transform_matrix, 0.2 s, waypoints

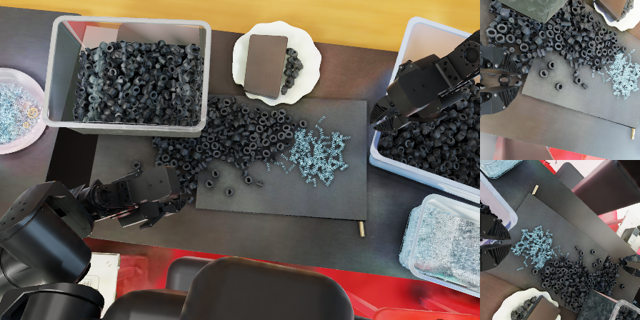R 390 -187 196, -26 33 -91, 80 61 0, 5. L 228 159 68, 19 -47 -86, -93 -37 0, 15. Camera 156 27 1007, 17 2 -99, 12 -99 0
right matrix: -0.548 0.796 -0.259 0.390 0.723 0.606 0.333 -0.187 0.422 -0.004 -0.907 0.196; gripper: 0.005
left matrix: 0.320 -0.929 0.187 0.228 -0.802 -0.371 -0.469 0.159 0.504 0.000 -0.863 0.068; gripper: 0.015

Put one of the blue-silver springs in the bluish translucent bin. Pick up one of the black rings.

right matrix: -0.474 0.851 -0.225 0.420 0.772 0.525 0.359 -0.243 0.424 -0.004 -0.906 0.193; gripper: 0.000
left matrix: 0.319 -0.928 0.191 0.229 -0.805 -0.372 -0.462 0.159 0.500 -0.006 -0.866 0.068; gripper: 0.008
